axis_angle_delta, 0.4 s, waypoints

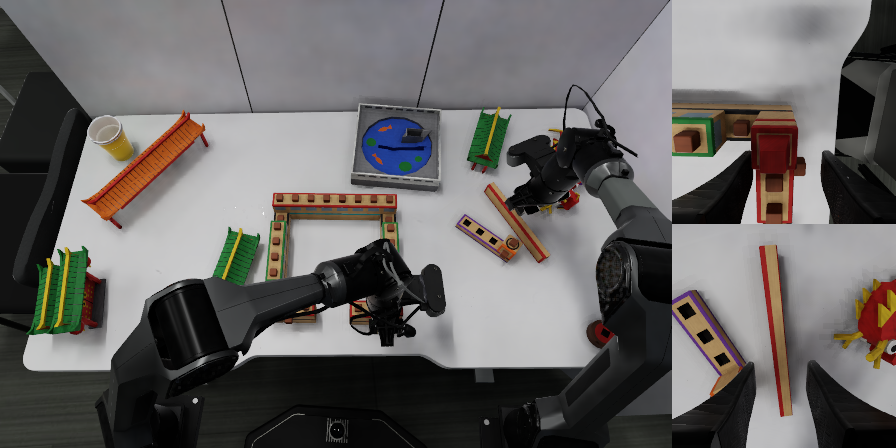R 398 -361 95, 9 -2 -100, 39 -92 5, 36. L 189 -77 80, -2 -9 -100, -100 -2 2, 51. Camera 2 -5 852, 42 2 -91, 1 -100 -2

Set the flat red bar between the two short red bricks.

right position: 0.3 -0.2 -3.1; rotation: 0.11 0.69 0.71 7.0; gripper: 3.6
left position: 3.1 12.4 5.8; rotation: 0.11 -0.02 0.99 32.0; gripper: 5.2
